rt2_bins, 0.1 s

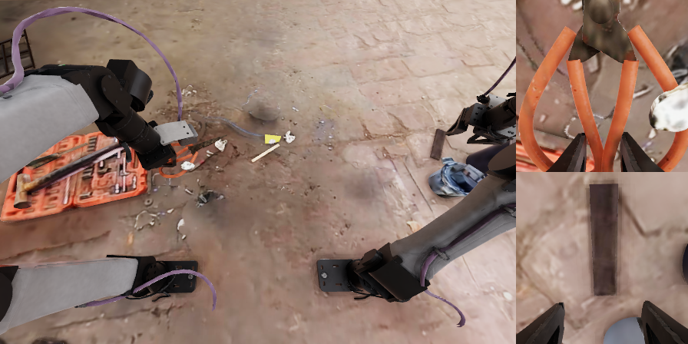R 358 -593 89, 12 -8 -99, -50 -87 1, 52. L 276 225 115, 4 -7 -100, -85 -53 1, 22. Camera 60 -1 554, 38 0 -92, -1 -100 0

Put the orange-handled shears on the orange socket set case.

0 128 128 128 129 128 128 106 128 128 128 128 128 128 255
